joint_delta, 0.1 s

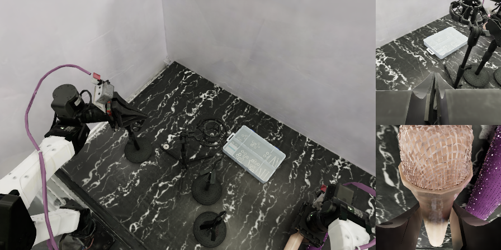R joints 5 130 105 -63 0 5, 408 -258 34, 3 0 -100, 1 -100 0, 33. L joints 30 74 46 26 75 0, 351 318 276, 70 -71 0, -71 -70 5, 0. Camera 149 -3 853, 39 29 -87, 61 -79 0

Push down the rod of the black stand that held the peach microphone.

R501502479523500502519 L498520476475498511500
